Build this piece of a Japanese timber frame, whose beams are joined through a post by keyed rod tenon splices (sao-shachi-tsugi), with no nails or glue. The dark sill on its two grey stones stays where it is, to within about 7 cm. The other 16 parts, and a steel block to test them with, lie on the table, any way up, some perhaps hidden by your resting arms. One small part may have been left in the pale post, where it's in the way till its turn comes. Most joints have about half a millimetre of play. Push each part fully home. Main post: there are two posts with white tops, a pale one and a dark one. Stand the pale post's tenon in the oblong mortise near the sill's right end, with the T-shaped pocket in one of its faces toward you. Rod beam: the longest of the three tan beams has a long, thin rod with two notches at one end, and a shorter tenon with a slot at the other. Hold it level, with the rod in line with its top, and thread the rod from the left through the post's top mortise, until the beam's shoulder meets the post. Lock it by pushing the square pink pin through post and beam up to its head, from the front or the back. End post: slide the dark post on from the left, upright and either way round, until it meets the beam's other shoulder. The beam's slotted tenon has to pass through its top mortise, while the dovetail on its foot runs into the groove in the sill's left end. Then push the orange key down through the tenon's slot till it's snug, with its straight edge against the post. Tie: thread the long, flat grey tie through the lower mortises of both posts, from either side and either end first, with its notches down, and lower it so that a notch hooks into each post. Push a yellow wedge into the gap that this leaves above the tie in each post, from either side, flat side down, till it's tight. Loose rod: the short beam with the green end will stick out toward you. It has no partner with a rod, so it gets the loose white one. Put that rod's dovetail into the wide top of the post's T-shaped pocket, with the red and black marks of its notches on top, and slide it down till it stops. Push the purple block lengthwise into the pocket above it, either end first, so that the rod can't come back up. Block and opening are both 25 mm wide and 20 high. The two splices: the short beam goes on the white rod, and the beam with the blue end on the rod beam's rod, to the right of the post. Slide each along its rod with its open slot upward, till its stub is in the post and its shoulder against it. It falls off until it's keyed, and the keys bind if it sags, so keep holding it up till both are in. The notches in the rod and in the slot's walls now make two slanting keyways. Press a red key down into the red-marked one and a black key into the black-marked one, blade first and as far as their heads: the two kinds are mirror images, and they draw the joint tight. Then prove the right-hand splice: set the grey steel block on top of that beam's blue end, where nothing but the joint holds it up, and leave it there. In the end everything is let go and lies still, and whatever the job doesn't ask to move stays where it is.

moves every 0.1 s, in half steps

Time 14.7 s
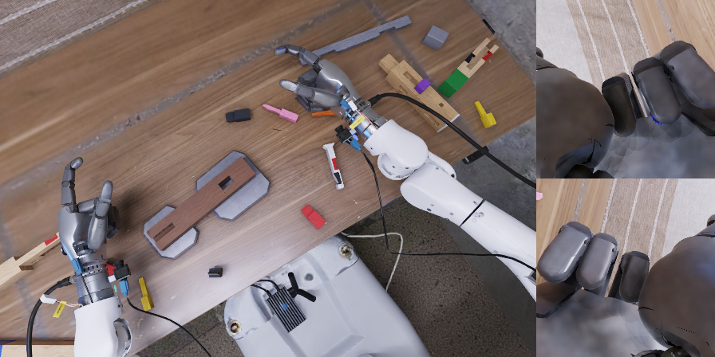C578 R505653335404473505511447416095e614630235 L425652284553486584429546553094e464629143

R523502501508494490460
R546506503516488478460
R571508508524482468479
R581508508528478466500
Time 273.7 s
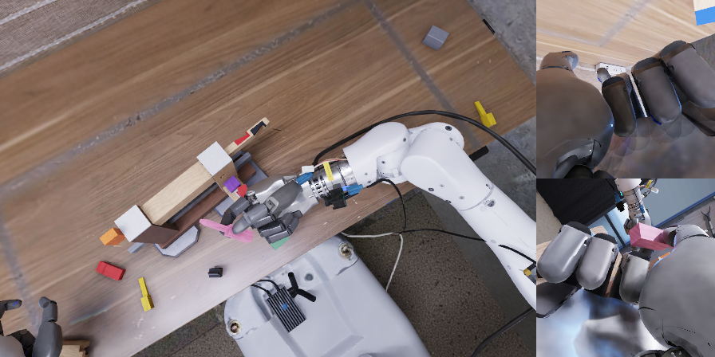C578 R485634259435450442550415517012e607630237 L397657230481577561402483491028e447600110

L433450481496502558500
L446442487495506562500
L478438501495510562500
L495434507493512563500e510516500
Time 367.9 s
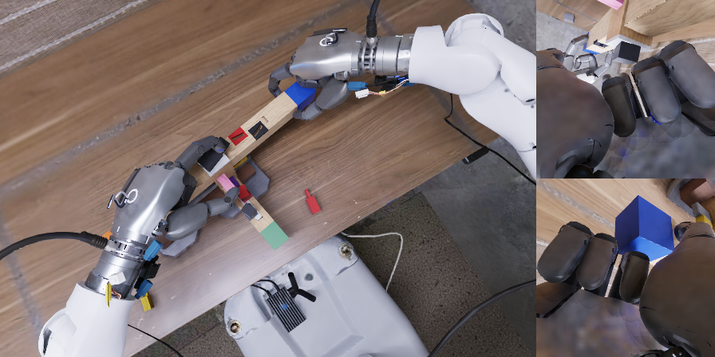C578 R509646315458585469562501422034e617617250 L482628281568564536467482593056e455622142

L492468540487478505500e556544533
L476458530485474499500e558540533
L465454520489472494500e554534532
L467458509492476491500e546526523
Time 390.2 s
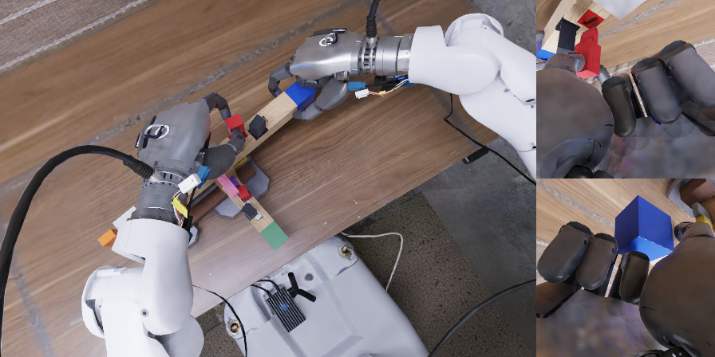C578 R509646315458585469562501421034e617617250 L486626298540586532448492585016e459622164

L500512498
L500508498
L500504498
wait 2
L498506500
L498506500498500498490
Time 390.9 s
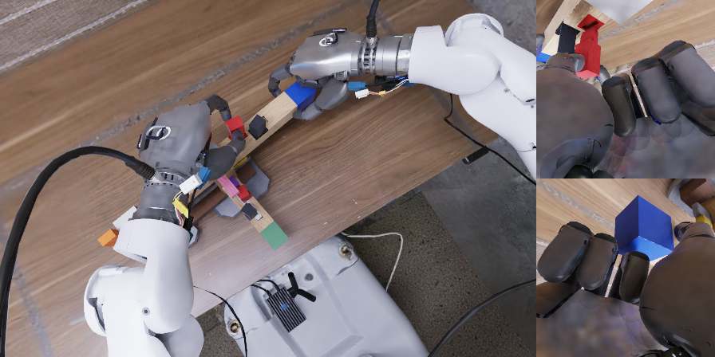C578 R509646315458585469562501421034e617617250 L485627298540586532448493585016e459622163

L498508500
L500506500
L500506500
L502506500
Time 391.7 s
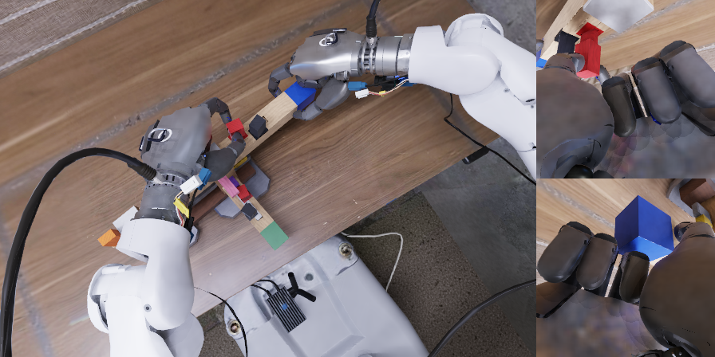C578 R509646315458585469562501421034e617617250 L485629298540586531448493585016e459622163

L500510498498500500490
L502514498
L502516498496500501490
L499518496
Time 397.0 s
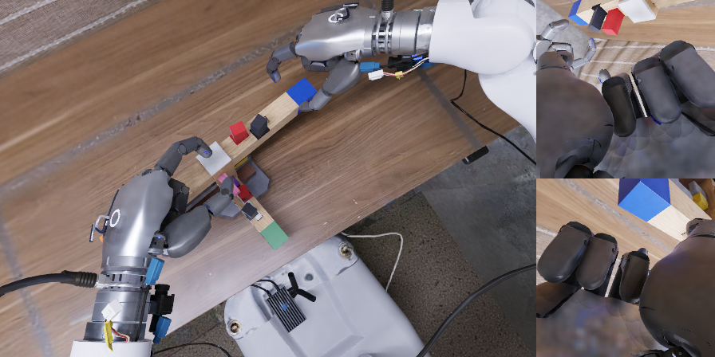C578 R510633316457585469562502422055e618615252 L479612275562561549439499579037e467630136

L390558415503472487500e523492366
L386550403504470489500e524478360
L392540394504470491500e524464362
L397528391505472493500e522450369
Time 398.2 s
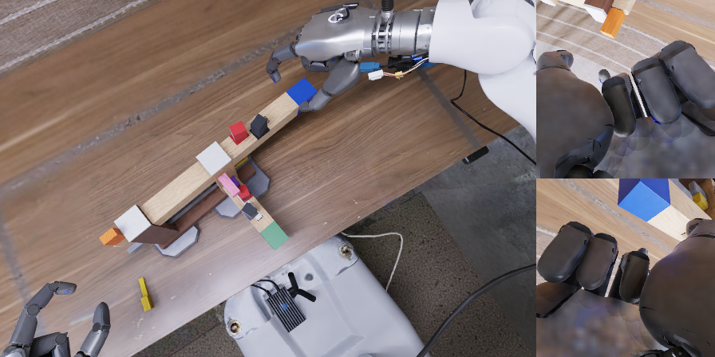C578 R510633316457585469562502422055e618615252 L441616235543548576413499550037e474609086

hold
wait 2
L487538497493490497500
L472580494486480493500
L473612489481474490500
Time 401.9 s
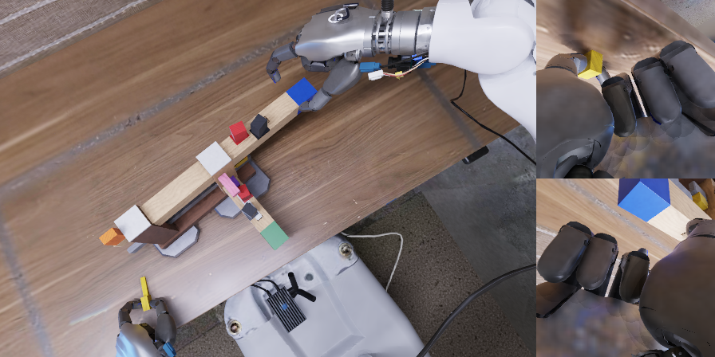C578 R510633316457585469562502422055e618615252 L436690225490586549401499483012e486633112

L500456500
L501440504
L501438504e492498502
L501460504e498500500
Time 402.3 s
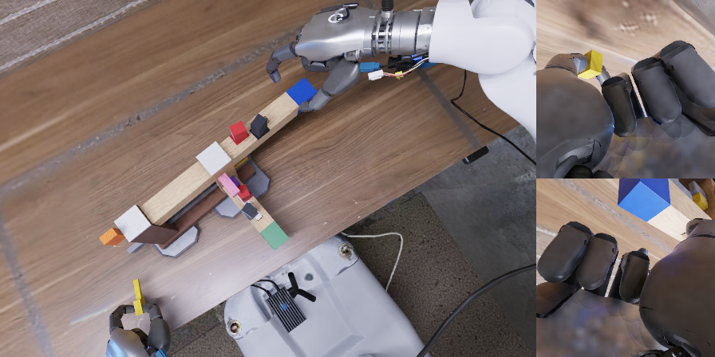C578 R510633316457585469562502422055e618615252 L435680225490586549401498483012e484632112

L503486504
hold
hold
R483482469493500504500 L496478509500514498490
R466462438486502509500 L493454518500528500490
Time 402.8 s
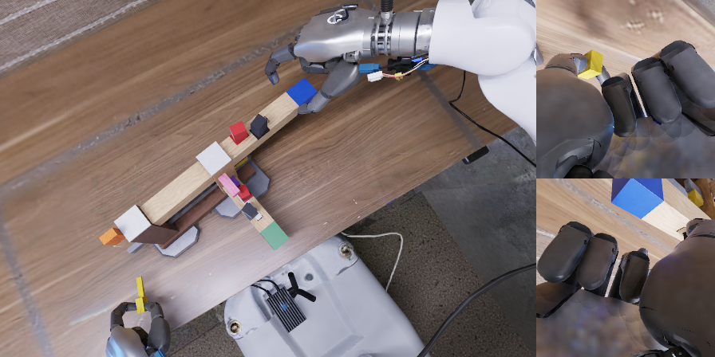C578 R508631312456583466561500421055e617616251 L437677226495587550401500490012e480630110

R453456414482502512500 L480436521501536506490
R454464409480502512500 L482444520501538504490
R452476406480502512500 L479454517499536504490
R452486406480502512500 L477456517499536504490
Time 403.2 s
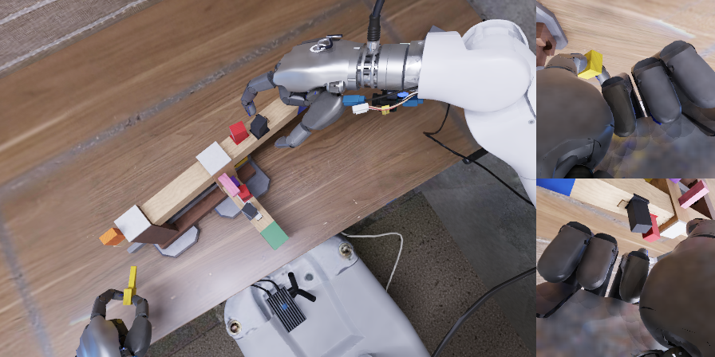C578 R499624295448573456560494420055e615622245 L435667232508586551401499516012e465617103

R450502400478500513500 L479462517499536504490
R450512400478502513500 L477468515499536504490
R451526404480502512500e494536444 L477476515499536504490
R451534404480502512500e496534442 L475480516499534504491e470452492
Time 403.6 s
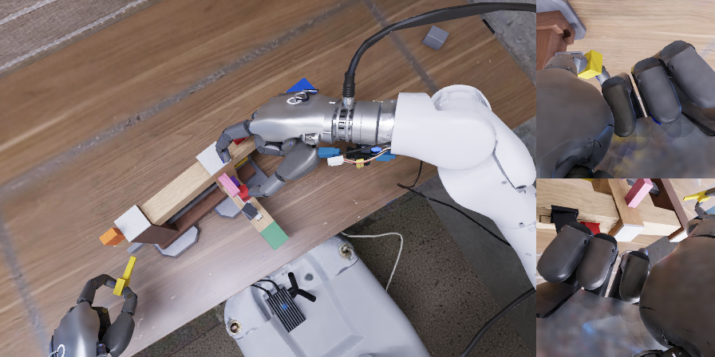C578 R489627277441562448559488420055e612630235 L433661236520586547409498542012e457605099

R460540416482500510500 L475486516499534504491e472462502
R466540427483500508500 L477490517498534502491
R476532452489500504500 L475496519498534502491
R482524465493500504500 L474498522499536504491
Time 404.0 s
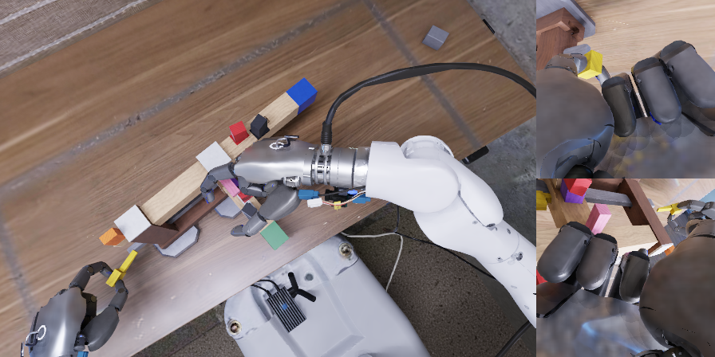C578 R483633264438553442560484421055e612634227 L431660240531586540423498564012e451599102

R490514484 L477506525501538504491
R496510491 L477512527500538502491
R500504498 L483516528498530502491
R500502500 L490516531500520502491
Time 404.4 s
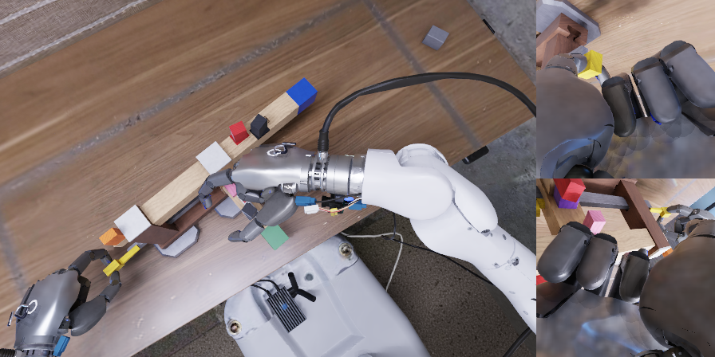C578 R482635263438553442560483422055e611635225 L428663245538587531441497580012e445600112

R500500500 L503512526502514500491
L504510520500510500491
L500502510
L499498506
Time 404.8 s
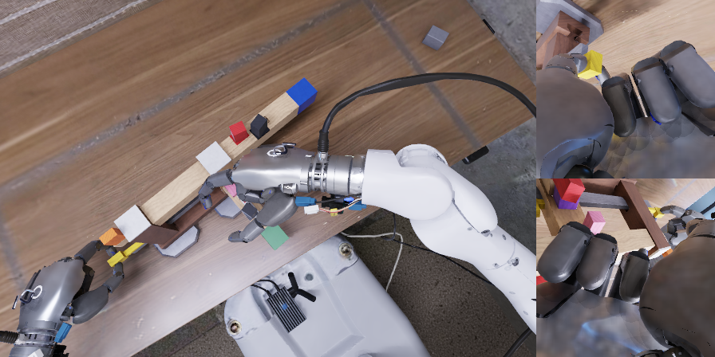C578 R482635263438553442560483422055e612635225 L429665248540587529446497584012e444602117

hold
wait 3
L505500503
L508500509502500500491
L510500508
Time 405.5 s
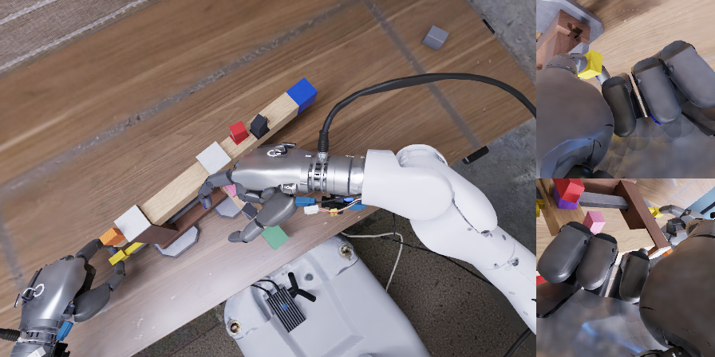C578 R482635263438552442560483421055e611635225 L430665249540587529446497584012e445603117

L508500507
L505498505
L506498507
L506498507
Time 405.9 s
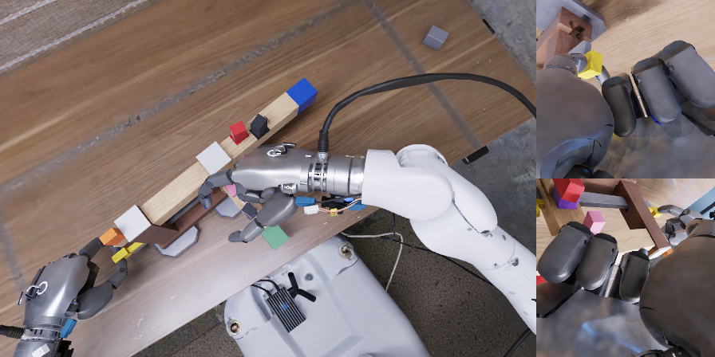C578 R482635263438552442560483421055e611635225 L431665250540587530446496584012e445604118

L507498505
L507500505
L507500505
L507500505
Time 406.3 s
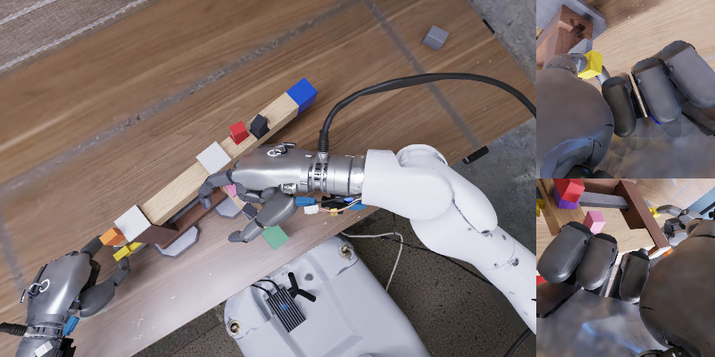C578 R482635263438552442560483421055e611635225 L431665250540587530445496584012e445604118

L510500508
L514500509
L514500509
L512500510
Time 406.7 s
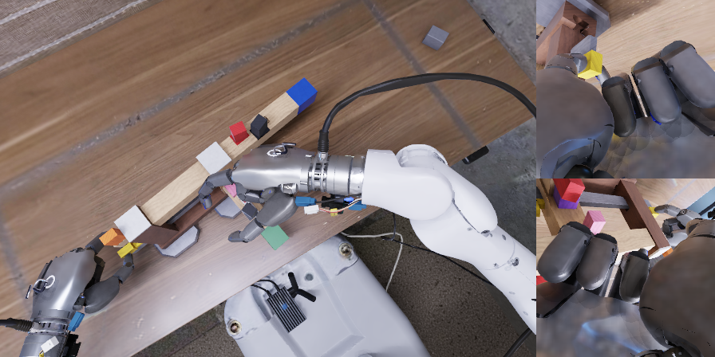C578 R482635263438552442560483421055e611635225 L433665252540587530445496584012e445605119

L514502509
L512500510
L509500506
L507500503
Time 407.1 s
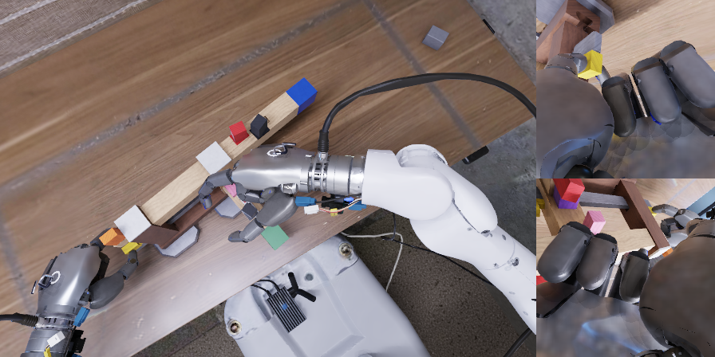C578 R482635263438552442560483421055e611635225 L435665253540587530445496584012e446606119

hold
hold
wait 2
L506500501502502500491
L511500502
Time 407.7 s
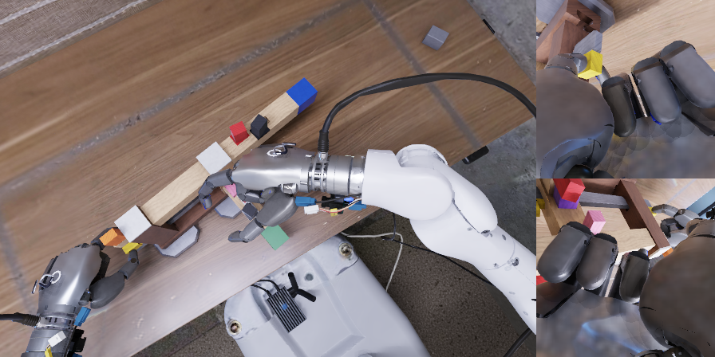C578 R482635263438552442560483421055e611635225 L435665254540587530446496584012e446606119

L513500503
L515498505
L515498505
L515498505
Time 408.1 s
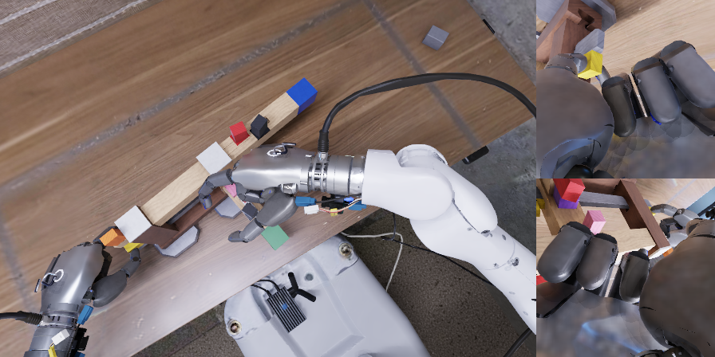C578 R482635263438552442560483421055e611635225 L436665254540587530445495584012e446606119

L516498507
L516498507
L516498507
L518498507
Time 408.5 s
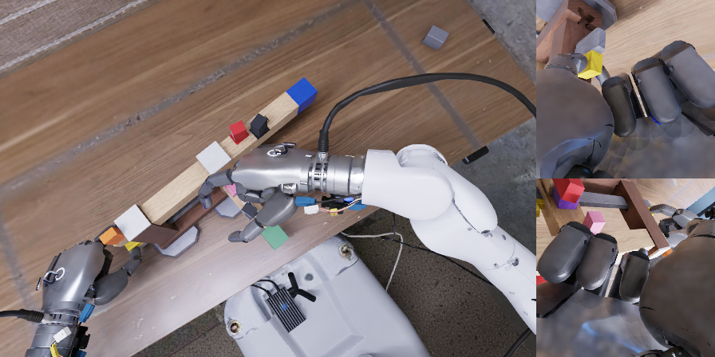C578 R482635263438552442560483421055e611635225 L436665255539587530445496583011e446607120

L500500500500500500491
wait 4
L505500503
L505500503
L505500503
L505500503
L512500510
L514498509
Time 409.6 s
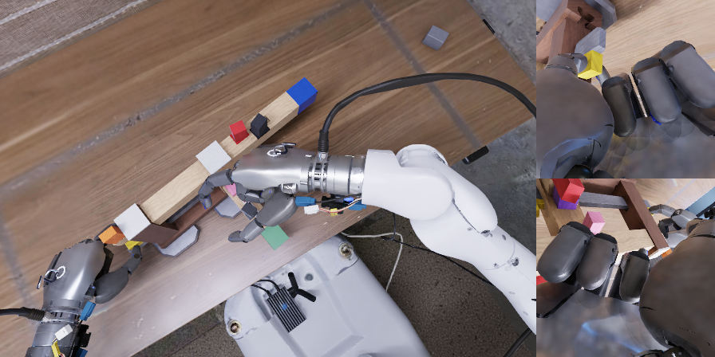C578 R482635263438552442560483421055e611635225 L436665256539587531445495583011e446607120

L519492502
L520488496502504498491
L518490496
L513496503502500502491
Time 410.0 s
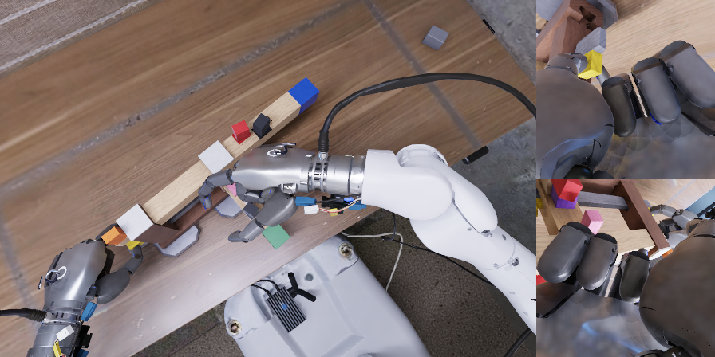C578 R482635263438552442560483421055e611635225 L437665255539587530445496583011e446607119

L513496505
L515496505
L515496503
L513496503
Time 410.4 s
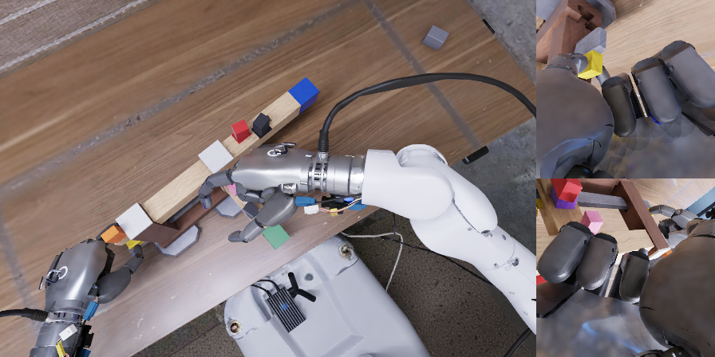C578 R482635263438552442560483421055e611635225 L437665256537588531443495582011e446607119

L500500500500500500491
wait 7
R529492522500504498511 L502500500500500500527
R561482547501508494511 L502500500500500500527
R586474570504510489506 L500498500500500500520
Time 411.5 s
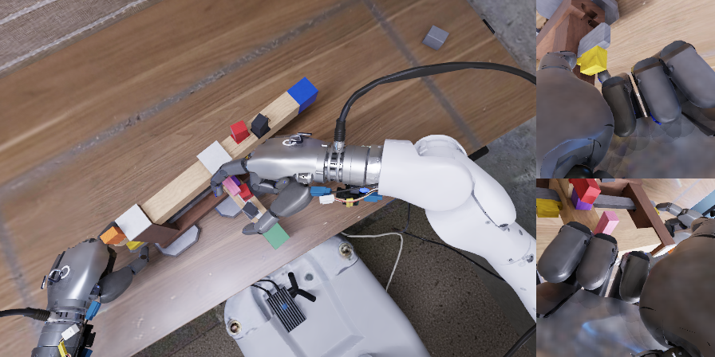C578 R490633268438554443557481420065e615633226 L438664256537587531444494583032e446607119

R591470575504512489500 L491500498
R594468578504512489500 L479488488
R596470576504512489500 L464474477
R596472580504514489500 L453468473
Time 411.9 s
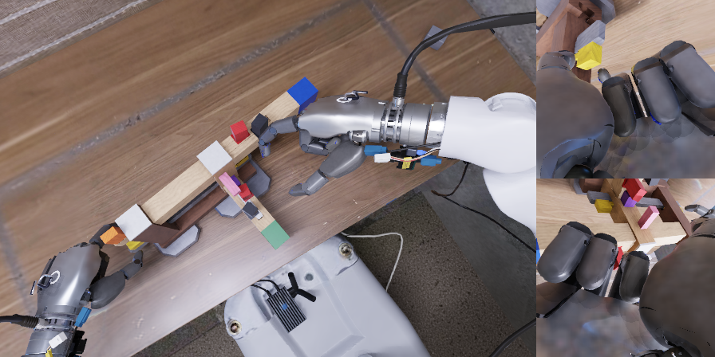C578 R508627282439560449550479416065e623629230 L435661253538587531444495583033e445604117

R596478580504514489500 L455470473
R593496583505518485500 L467480478
R591512583504520481500e553458520 L476486485
R589532582503522477500e555454517 L486494491
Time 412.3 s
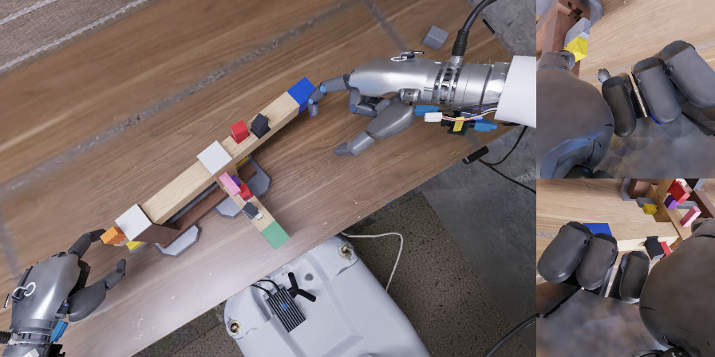C578 R526627298440568458537477410065e632622233 L430657250538587531444495583033e444600115

R587546586505526474500 L491498496
R585554584504526473500 L494502499
R585556584504526473500 L496500499
R583554585504528473500 L496500499
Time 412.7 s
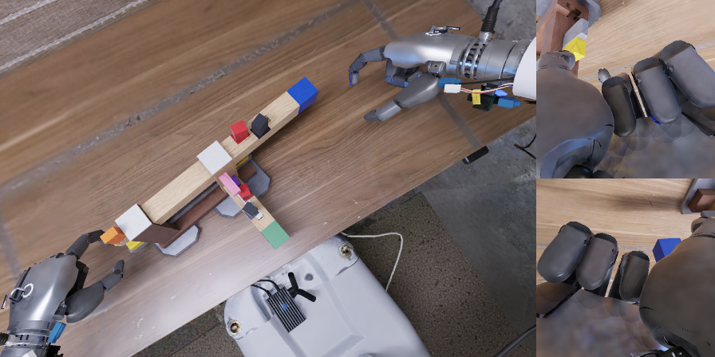C578 R543637316448581472514476404065e638616235 L430657250537587531444495583033e444600115

R583556583504528473500e522466518
R580558579504526473500e517466523
R582560581504526473500
R580560579503526473500
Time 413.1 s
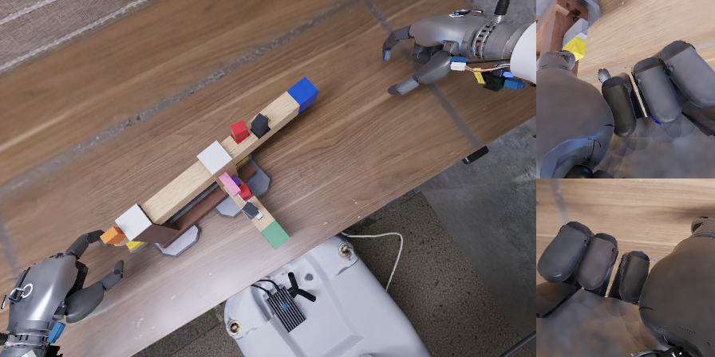C578 R560648333460591485491480402065e640610240 L430657250537587531444495582034e444600115

R582560581504526473500
R581560583504526473500
R580562581503526473500
R580560581503526473500
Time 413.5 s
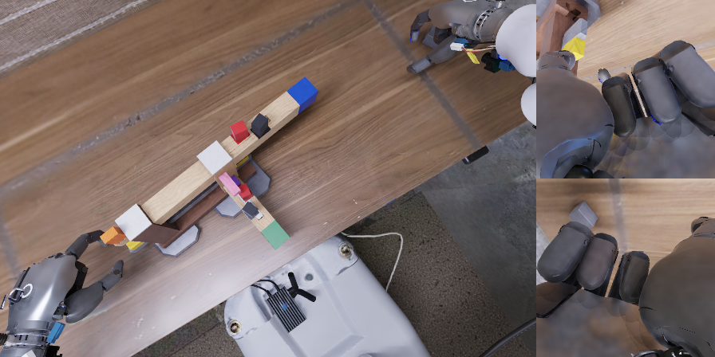C578 R577659350477597495470488405065e636608247 L430657250537587531444495582034e444600115

R582560581504526473500
R580560579505526474500
R577562576503526475500
R561554559502522479500
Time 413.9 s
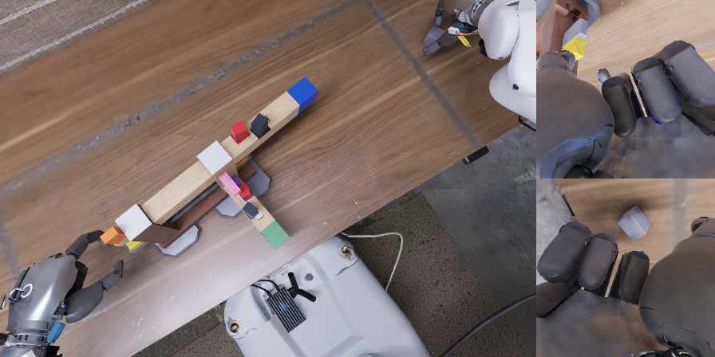C578 R592670366494600502452499412065e627608254 L430657250537587531444495582034e444600115

R544548544501516485500
R528536527500510492500
R520526518499506494500
R510512510
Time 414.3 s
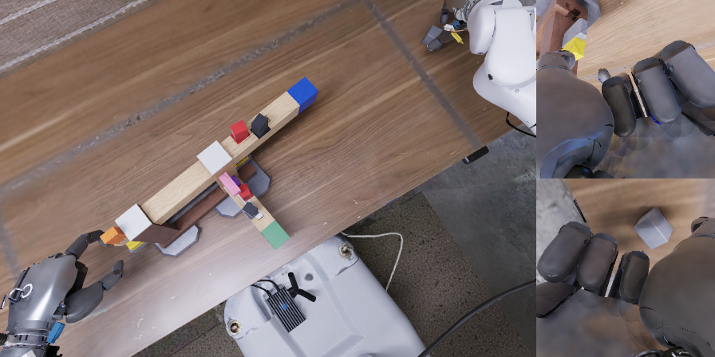C578 R598676371500600502447502415065e620608258 L430657250537587531444495582034e444600115

R503504504
hold
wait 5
R515512523500502500500
R530522547502506500500
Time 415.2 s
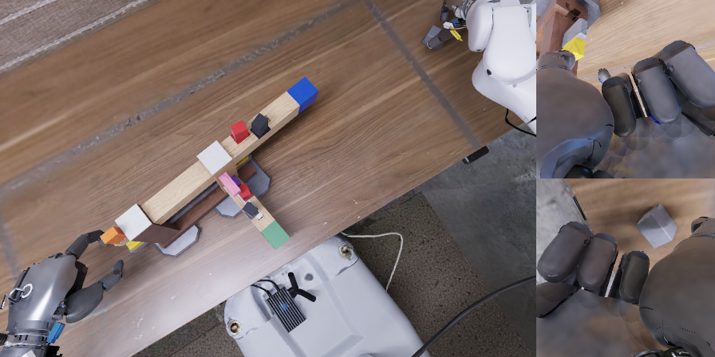C578 R599678375501600503446503416065e617607259 L430657250537587531444495582034e444600115

R525516534500506500500
R512528510
R502544502
R502552498498500500490
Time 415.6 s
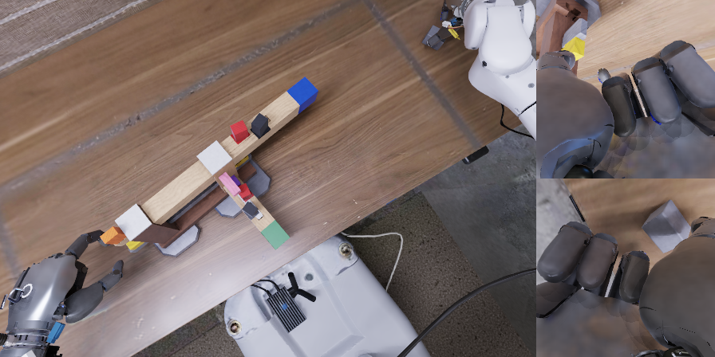C578 R602684378501600503445503416064e612606262 L430657250537587531444495582034e444600115

R504548497498502500490
R502526500500502500495
R502516498
R500504500500500500460
